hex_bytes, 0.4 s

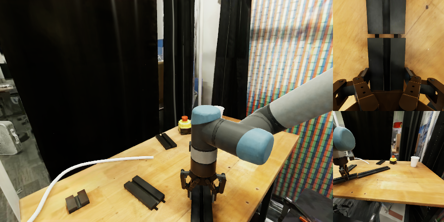R 95 447 403, 0 100 0, 98 0 -18, 60. Camera 477, -1 34 94, 100 4 0

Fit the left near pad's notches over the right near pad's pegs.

814808824800800800867
